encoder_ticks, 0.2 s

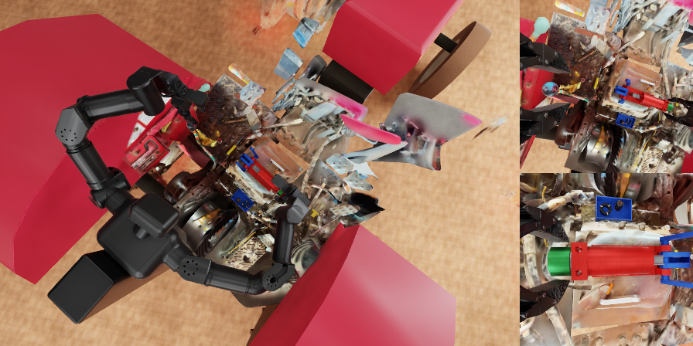R joints -78 -63 78 -96 -13 32 76, 488 -302 178, 1 26 -97, 100 -5 0, 66. L joints 23 149 47 -89 72 53 -73, 467 173 488, 4 -25 -97, -96 -28 3, 52. Camera 324 -289 1586, 12 10 -99, 66 -76 0
1159,1327,2938,957,1900,2412,2918,66,2313,3739,2583,1033,2873,2646,1223,52

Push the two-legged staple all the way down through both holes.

1131,1310,2928,947,1902,2418,2953,66,2313,3739,2583,1033,2873,2646,1223,53
